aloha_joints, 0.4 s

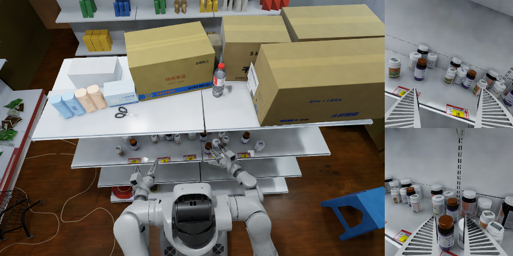R joints -95 -13 13 -150 11 -34 24, 441 -159 146, 84 41 -35, 44 -90 0, 53. L joints 125 -17 -8 -164 -16 23 -12, 341 259 168, 93 1 -37, 13 -94 31, 119. Camera -159 4 1304, 55 -2 -84, -5 -100 -1
[2.188, -0.302, -0.135, -2.855, -0.286, 0.410, -0.216, 0.99, -1.656, -0.235, 0.234, -2.612, 0.193, -0.599, 0.422, 0.44]

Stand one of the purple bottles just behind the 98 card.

[2.188, -0.302, -0.135, -2.855, -0.286, 0.410, -0.216, 0.99, -1.594, -0.267, 0.210, -2.566, 0.195, -0.607, 0.442, 0.45]
